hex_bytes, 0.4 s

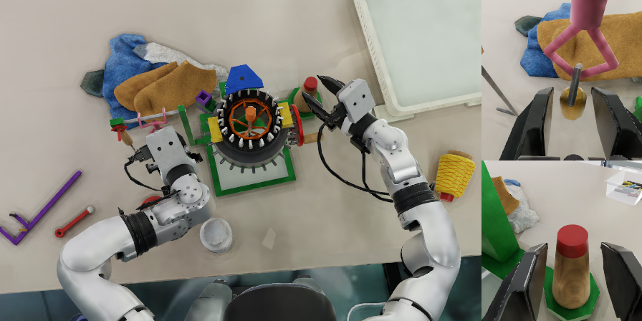R 136 824 359, -65 25 72, 75 0 67, 41. L -141 851 275, -39 46 79, 89 -1 45, 30. Camera 927, 0 96 26, 100 0 0

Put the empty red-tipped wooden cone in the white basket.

7FE8078838008008007AA8008038018037F98059CC
